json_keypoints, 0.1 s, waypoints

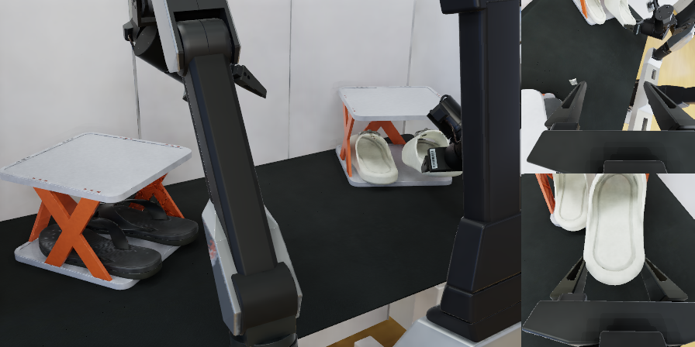R 294 -302 90, 70 -38 -61, -47 -88 1, 78. L 355 150 290, 1 -80 -59, -84 -32 43, 93. Camera -490 621 553, 79 -48 -38, -52 -85 -1
{"right": {"points": [210.7, -256.4, 162.4, 317.4, -258.9, 89.0, 271.5, -345.2, 90.2]}, "left": {"points": [354.7, 246.1, 361.7, 307.6, 131.3, 314.7, 403.3, 167.9, 266.1]}}

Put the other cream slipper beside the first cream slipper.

{"right": {"points": [270.5, -290.7, 130.9, 372.1, -315.4, 65.5, 344.6, -365.2, 66.3]}, "left": {"points": [354.8, 246.6, 362.4, 307.4, 131.5, 315.8, 403.8, 168.8, 266.3]}}
